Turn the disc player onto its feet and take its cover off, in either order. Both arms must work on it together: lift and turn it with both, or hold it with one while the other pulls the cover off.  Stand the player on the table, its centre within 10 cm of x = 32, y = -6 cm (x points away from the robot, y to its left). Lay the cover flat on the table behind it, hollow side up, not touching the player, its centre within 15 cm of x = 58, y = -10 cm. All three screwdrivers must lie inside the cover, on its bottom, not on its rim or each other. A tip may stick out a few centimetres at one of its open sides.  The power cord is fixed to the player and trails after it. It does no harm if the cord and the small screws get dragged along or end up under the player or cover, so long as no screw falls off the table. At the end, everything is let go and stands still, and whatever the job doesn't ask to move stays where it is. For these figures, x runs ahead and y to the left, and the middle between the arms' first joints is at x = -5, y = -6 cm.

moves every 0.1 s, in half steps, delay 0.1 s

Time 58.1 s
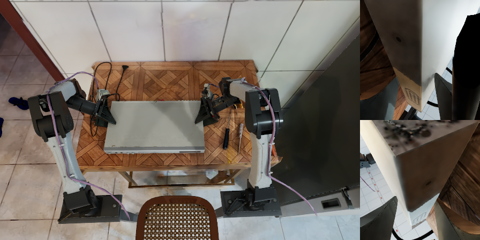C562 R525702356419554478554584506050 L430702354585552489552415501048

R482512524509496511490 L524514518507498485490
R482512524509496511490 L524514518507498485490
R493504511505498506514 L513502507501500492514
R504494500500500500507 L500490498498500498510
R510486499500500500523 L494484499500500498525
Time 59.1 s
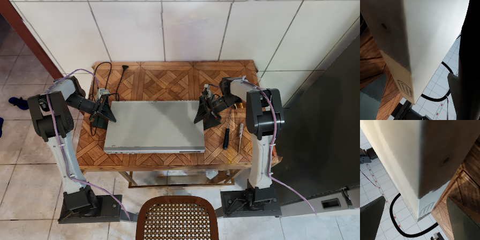C562 R527699352420554476555583505085 L429699352584552486553415503086

R516480474550514517500 L486482463553492485500
R513476467544516518500 L492480457557492484500
R508474461538516520500 L496478458559492482500
R504470461532516523500 L498476460558492480500
R501472474518512520500 L500476478544494482500
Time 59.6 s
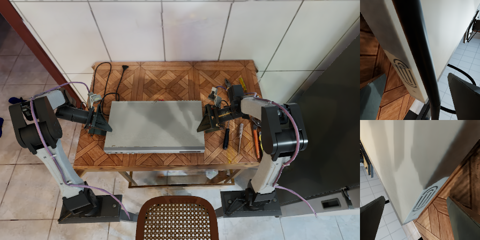C562 R529698344416554503551578536085 L428698341586551504551416479086

R500468480514510523500 L501476486542494482500
R499468486518510522500 L501474494544492482500
R498464484518508522500 L501474492542490482500
R498464484514506523500 L500472496539490484500
R497466488512504521500 L500472500537490484500
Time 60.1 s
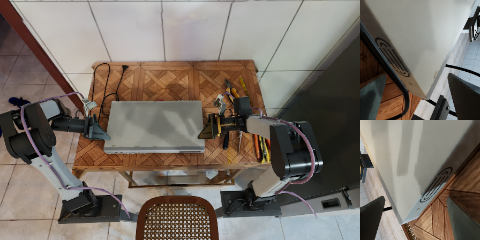C562 R529697339414549516551574545085 L428698335588546513547419465086

R497468488512502521500 L500470502537490484500
R497468488512502521500 L500470502535490485500
R497468488512500521500 L498470504535490485500
R497470490508498519500 L497470510533488485500
R498470496504498516500 L498470516527488485500
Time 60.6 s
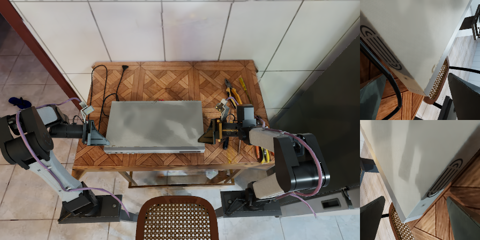C562 R529696336413544524549571550085 L428698331589542518545422456086

R498472500502496516500 L498470520523488488500
R498472502501496514500 L500470520519490488500
R498474502501496514500 L500470520519488488500
R498474504501496514500 L498472520517488488500
R496478502501494514500 L500474518515490489500
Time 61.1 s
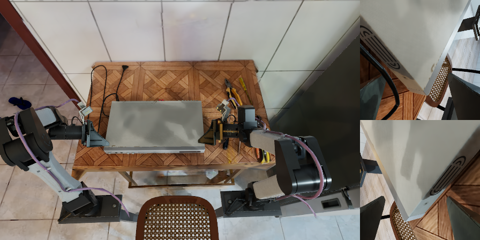C562 R529695336413542525548572549085 L428696332589540521545424453086

R496482500501494510500 L502480516511492489500
R496486500501496508500 L503486512507496491500
R498492502 L503490508504496496500
R498496504 L500496504
R498498504
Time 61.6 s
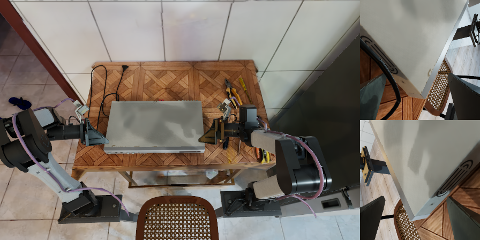C562 R529693335410537523543574551085 L428694334590535526543425450086

R500500504
R500500504
R500500504
R501500506
R500502504
hold
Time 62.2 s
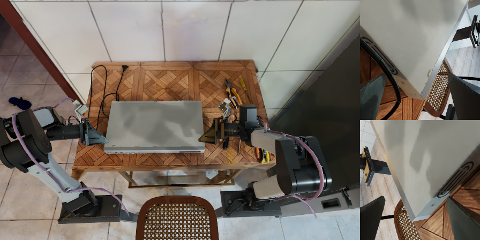C562 R528692336410537523543574551085 L428694334590535526544425451086

R500504500
R500504500
R500504500
R500504500
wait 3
R488504499 L510502499
R478504498500498498500 L520504500500502502500
